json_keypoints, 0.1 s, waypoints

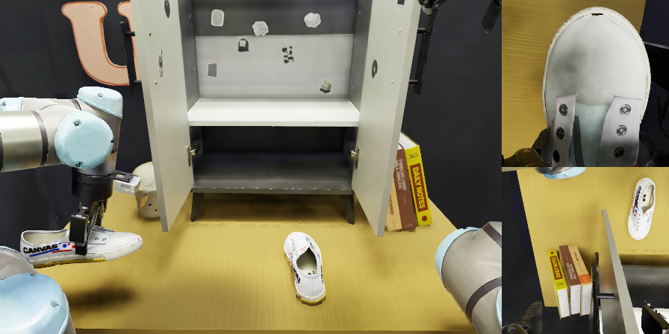R 260 -293 565, 48 -1 -88, 0 100 -1, 88. L 241 387 160, -7 24 -97, -99 -11 4, 74. Camera -361 7 591, 92 5 -40, 4 -100 -2
{"right": {"points": [202.8, -291.5, 670.4, 260.1, -346.8, 565.8, 260.6, -239.2, 564.5]}, "left": {"points": [249.4, 358.0, 276.2, 194.3, 381.8, 162.1, 287.8, 392.5, 158.1]}}

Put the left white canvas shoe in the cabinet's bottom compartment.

{"left": {"points": [250.7, 358.0, 277.1, 214.6, 382.9, 162.0, 269.4, 389.8, 159.6]}}
